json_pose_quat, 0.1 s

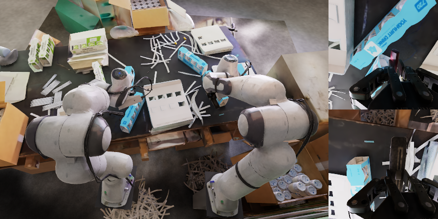R 505 -241 167, 0 -1 -100, -38 93 -1, 30. L 437 318 168, 19 12 -97, -51 86 0, 16. Camera -172 43 1151, 50 2 -87, 7 -100 2
{"right": {"position": [0.505, -0.241, 0.167], "rotation": [0.003, 0.194, -0.981, 0.004], "gripper": 0.030}, "left": {"position": [0.437, 0.318, 0.168], "rotation": [0.110, -0.261, 0.958, 0.032], "gripper": 0.016}}

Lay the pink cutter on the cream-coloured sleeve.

{"right": {"rotation": [0.002, 0.194, -0.981, 0.003], "gripper": 0.000}, "left": {"position": [0.444, 0.225, 0.172], "rotation": [0.116, -0.194, 0.974, 0.023], "gripper": 0.000}}
